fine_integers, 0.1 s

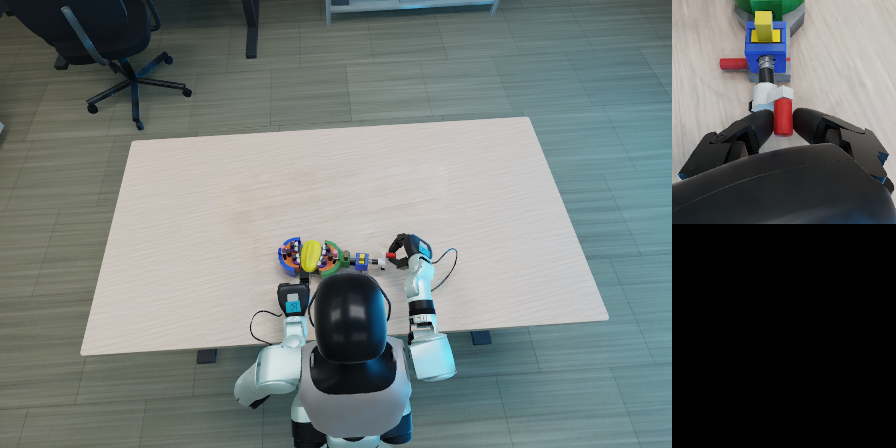R 333 -137 66, 10 62 -78, 99 -16 0, 13, tips -10 72 124, -9 92 122, -47 42 56. L 261 120 51, 62 -16 -77, 74 -19 64, 0, tips 8 77 122, 8 84 125, 46 40 54. Camera -112 27 1105, 47 -1 -88, -5 -100 -2
33261,-13677,6643,-19909,-16899,-7043,1329,-997,7159,12442,-881,9238,12211,-4686,4237,5551,26146,12026,5140,20059,15531,5647,0,772,7728,12201,761,8394,12478,4576,3963,5422

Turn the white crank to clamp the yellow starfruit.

33691,-13635,5927,-19879,-16704,-7178,0,-999,7173,12429,-900,9303,12234,-4686,4238,5549,26150,12033,5157,20069,15543,5646,0,774,7714,12200,775,8440,12499,4575,3963,5416
